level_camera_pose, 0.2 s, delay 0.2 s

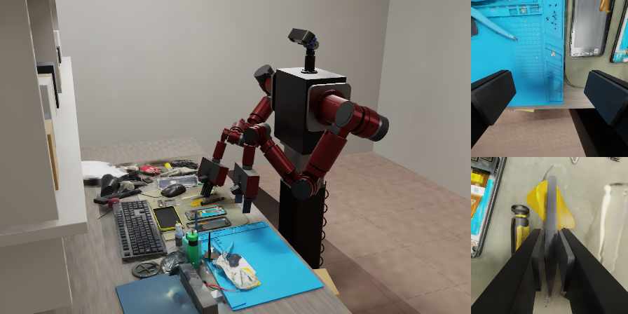R -132 821 1783, -31 92 -22, -58 0 81, 13. L 26 744 1513, -11 99 -4, -32 0 95, 78. Camera 861, 0 34 94, 100 0 0
R467705696469592478442500581013 L507686628489599496468500595078

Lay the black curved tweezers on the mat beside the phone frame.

R469704693468592479444500583009
